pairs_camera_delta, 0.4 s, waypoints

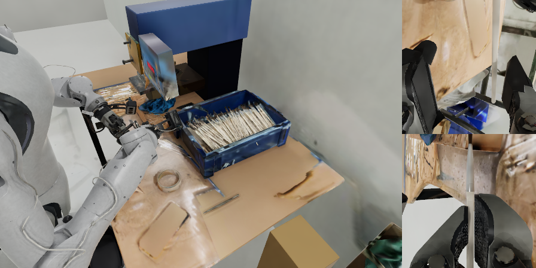R -179 -13 930, -3 -22 97, 39 89 22, 3. L -260 15 902, 72 69 -5, 33 -41 -85, 41. Camera 751, 0 -75 -66

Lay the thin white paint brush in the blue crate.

R: position x=+21 y=-18 z=-1 rotation rx=+0.1 ry=+0.0 rz=+0.1 grip=-3 | L: position x=-9 y=-11 z=+10 rotation rx=+0.0 ry=-0.1 rz=+0.2 grip=+2
